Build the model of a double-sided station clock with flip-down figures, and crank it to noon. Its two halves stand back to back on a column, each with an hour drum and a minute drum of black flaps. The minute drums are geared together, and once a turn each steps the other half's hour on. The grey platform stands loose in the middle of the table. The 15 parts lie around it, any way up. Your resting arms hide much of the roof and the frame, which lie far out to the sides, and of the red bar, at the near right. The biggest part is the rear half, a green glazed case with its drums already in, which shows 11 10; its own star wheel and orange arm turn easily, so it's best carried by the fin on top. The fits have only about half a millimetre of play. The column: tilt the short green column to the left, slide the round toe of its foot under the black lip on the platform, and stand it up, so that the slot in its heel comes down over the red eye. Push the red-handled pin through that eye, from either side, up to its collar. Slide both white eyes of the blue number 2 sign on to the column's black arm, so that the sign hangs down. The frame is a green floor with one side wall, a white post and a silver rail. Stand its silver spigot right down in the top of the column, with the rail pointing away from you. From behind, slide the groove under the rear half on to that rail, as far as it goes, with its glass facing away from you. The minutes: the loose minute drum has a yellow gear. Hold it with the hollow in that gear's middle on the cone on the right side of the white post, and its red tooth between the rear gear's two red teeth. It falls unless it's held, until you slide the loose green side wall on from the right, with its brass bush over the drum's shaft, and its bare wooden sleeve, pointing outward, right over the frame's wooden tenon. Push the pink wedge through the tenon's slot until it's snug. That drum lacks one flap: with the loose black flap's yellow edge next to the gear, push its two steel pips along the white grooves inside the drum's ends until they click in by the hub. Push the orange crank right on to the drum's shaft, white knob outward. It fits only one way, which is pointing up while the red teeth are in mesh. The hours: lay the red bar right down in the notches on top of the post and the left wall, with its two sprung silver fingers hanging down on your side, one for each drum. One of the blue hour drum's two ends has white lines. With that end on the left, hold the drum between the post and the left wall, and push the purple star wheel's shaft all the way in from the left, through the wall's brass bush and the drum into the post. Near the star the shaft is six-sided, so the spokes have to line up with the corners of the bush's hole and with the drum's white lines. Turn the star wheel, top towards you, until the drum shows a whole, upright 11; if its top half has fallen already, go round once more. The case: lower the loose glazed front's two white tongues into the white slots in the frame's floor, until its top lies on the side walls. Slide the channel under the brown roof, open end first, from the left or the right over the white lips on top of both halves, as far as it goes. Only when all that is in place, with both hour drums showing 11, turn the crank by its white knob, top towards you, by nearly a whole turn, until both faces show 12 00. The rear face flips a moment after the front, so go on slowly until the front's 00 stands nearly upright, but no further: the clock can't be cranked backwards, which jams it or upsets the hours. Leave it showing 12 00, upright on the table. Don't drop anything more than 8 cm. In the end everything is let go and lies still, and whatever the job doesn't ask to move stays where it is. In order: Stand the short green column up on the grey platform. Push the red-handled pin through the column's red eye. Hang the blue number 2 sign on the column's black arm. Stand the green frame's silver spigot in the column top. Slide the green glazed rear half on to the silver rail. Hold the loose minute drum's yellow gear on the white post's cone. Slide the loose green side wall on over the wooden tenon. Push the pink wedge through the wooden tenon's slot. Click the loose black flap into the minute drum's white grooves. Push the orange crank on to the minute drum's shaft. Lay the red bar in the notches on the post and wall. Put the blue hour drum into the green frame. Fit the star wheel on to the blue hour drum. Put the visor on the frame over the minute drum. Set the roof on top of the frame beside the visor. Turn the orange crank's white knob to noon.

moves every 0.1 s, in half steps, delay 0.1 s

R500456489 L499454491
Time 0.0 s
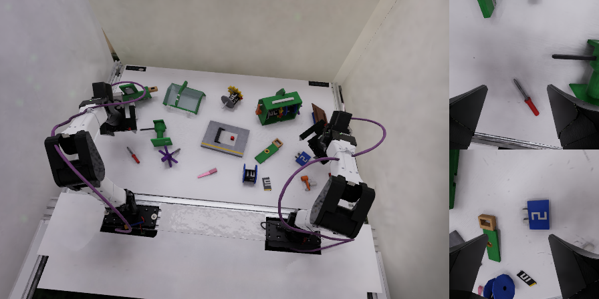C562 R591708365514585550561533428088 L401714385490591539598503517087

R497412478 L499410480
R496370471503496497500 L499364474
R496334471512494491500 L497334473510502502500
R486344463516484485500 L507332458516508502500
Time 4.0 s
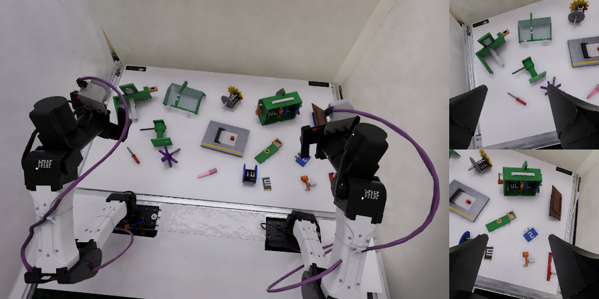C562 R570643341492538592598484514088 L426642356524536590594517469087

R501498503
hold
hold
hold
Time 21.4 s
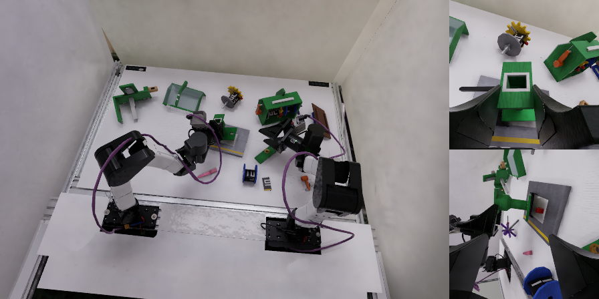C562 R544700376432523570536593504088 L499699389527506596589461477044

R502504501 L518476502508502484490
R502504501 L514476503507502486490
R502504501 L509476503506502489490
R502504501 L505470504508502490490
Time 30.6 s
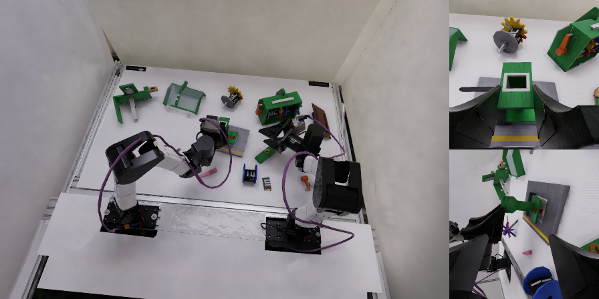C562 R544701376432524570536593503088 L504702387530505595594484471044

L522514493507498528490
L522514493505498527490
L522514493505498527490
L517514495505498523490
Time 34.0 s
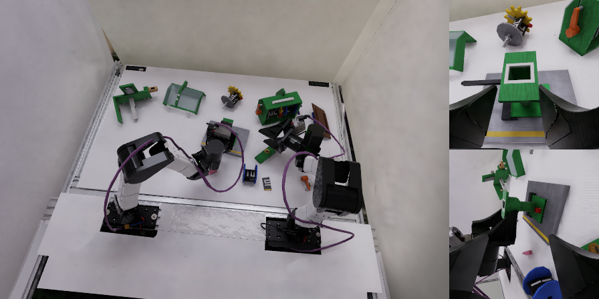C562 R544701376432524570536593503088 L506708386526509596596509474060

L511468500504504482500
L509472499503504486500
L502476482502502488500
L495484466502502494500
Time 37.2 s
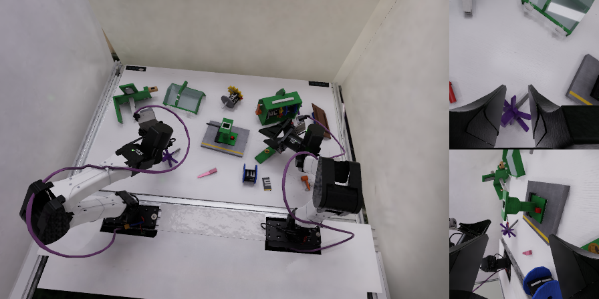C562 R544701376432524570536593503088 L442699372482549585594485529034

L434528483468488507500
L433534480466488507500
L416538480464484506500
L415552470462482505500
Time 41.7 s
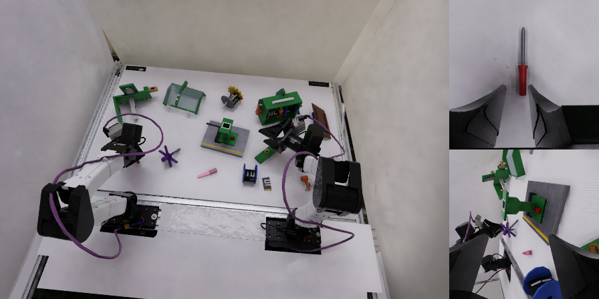C562 R544701376432524570536593503088 L409723360457577547576503565034

L505516523508504496500
L505516521508504496500
L503516520506502496500
L504516518506502496500
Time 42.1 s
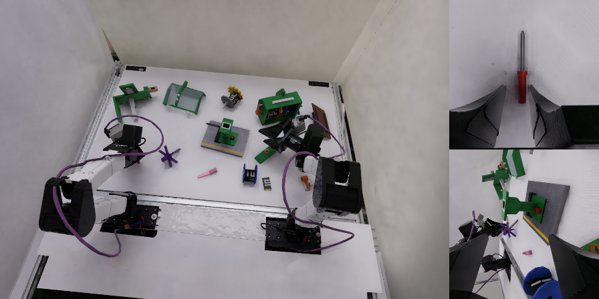C562 R544701376432524570536593503088 L408726361456576548576503565034

L507514517506504496500
L508508513506504496500
L510504512504504495500
L510500512504502495500
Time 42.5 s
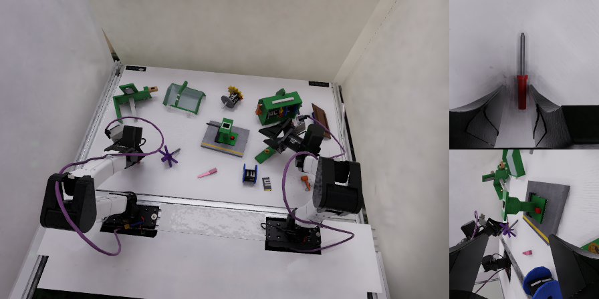C562 R544701376432524570536593503088 L408728362456576548576503565034

L509502510504502495500
L509500510504502495500
L509500510504502495500
L510500508502502494500
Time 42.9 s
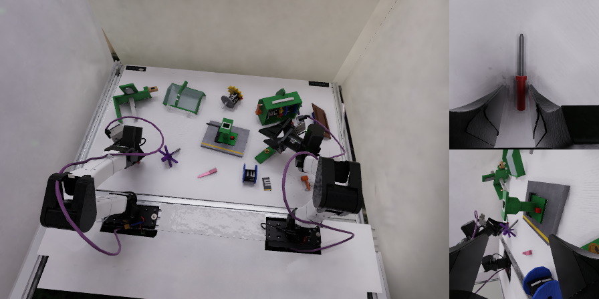C562 R544701376432524570536593503088 L408728362456576549576502565034

L509502505
L507502505
L505500504
L503498503
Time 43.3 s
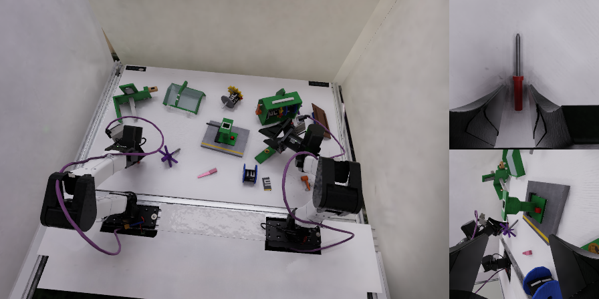C562 R544701376432524570536593503088 L409729363458576549577501564034

hold
hold
hold
hold
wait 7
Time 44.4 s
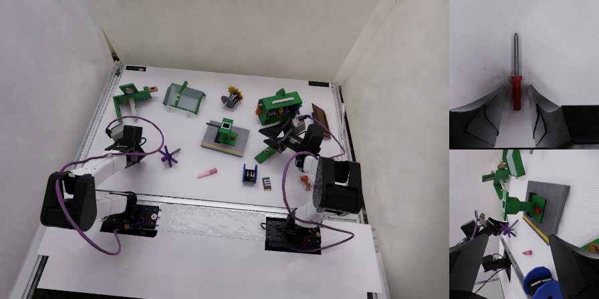C562 R544701376432524570536593503088 L409729363459576550577500564034

hold
L498500499500500500466
L499500497500500500466
L499500497500500500479
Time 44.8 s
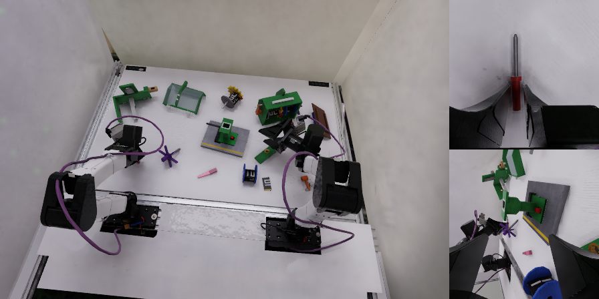C562 R544701376432524570536593503088 L409728363459576550577500564016

L501500498500500500490
L501500498500500500490
L501500498500500500490
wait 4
R520506480 L503478499
R541512457498502499500 L503456499
R548516445 L504444501
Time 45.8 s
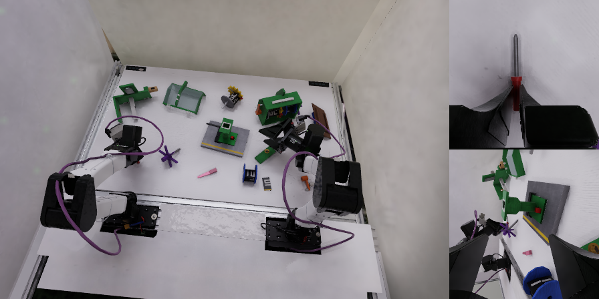C562 R545701376433523570536593503088 L409727363458576549576500565011

R547518430 L523436495499510502490
R540516425498492499500 L542442483494518504490
R537520422496492501500 L553448472491522507490
R520516439496490501500 L556448469490524509490
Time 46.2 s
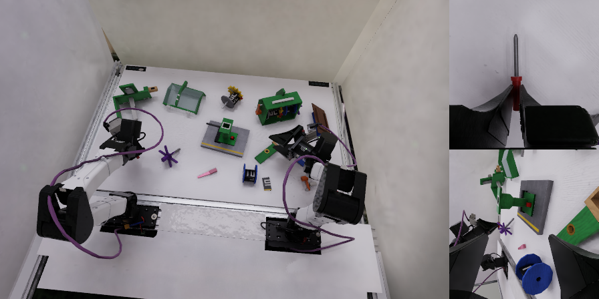C562 R556703369437524573537593501088 L414717364462575554580497560011

R497512454497488503500 L553450466491522512490
R482510466497488503500 L553450464491522514490
R482508474497490503500 L534464472493514512490
R485506477497492503500 L534464472494514511490
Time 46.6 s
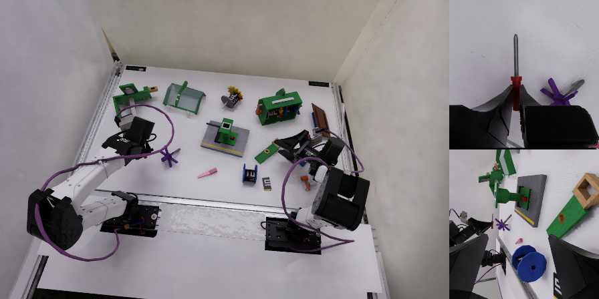C562 R559704365436525573537593501088 L425708361470576558589500546011

R487506478497492503500 L535464472494514511490
R488504481497494503500 L553454470497520509490
R491502488 L541464481497514508490
R496500494 L537472479498510506490
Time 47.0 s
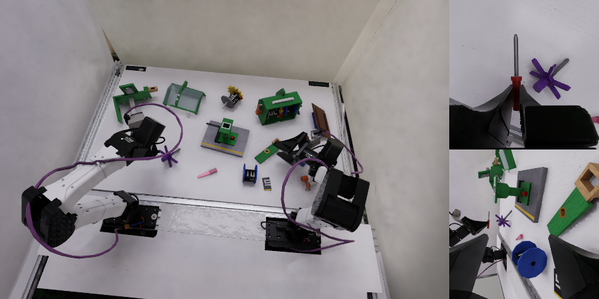C562 R557705363434525571536593501088 L435702357477576561594500535011

L540478476496510505490
L561470473497516503490
L547474483499512502490
L549486488502510501490
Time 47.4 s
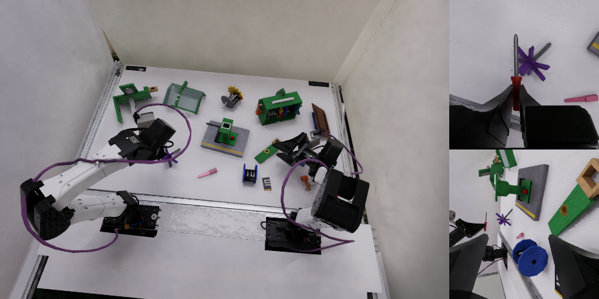C562 R557705362433525570536593501088 L444697354485577562597499525011

L553498489502510501490
L576500489504516499490
L559498496504512499490
L560508505508510496490
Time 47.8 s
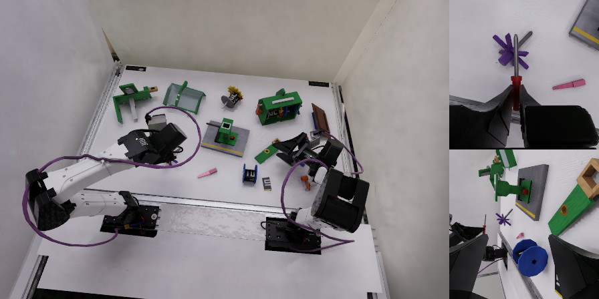C562 R557705362433525570536593501088 L454696350492578562599498516011

L565514513511512493490
L588524517513516492490
L571522515513514494490
L570528517513514494490
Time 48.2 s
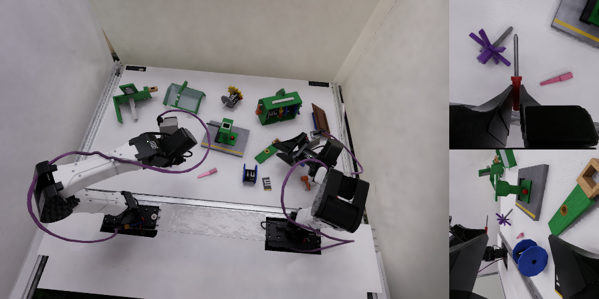C562 R557705362433525570536593501088 L464698350499578563599494508011

L572532518513514494490
L586540516513518494490
L567536514511516498490
L569534514514516497490
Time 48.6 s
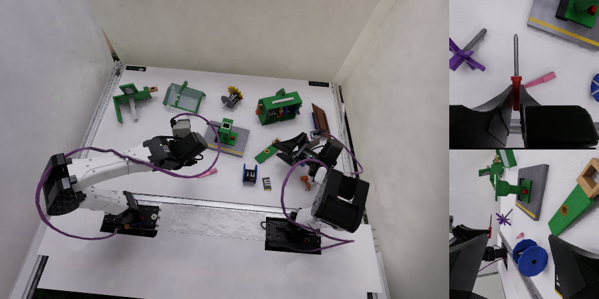C562 R557705362433525570536593501088 L475702351507576565599489501011

L573532516514518497490
L588538517514522497490
L567536516511518498490
L568532523513518500490
